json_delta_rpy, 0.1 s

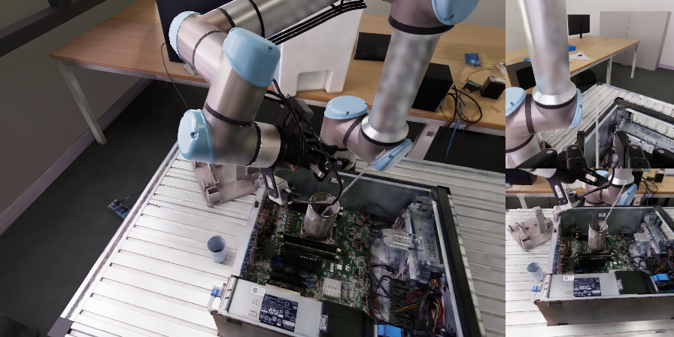R 317 -27 310, -51 73 -45, 82 58 0, 37. Camera 766 -83 725, -66 -18 -73, -26 97 0

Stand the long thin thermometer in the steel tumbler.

{"done": true}
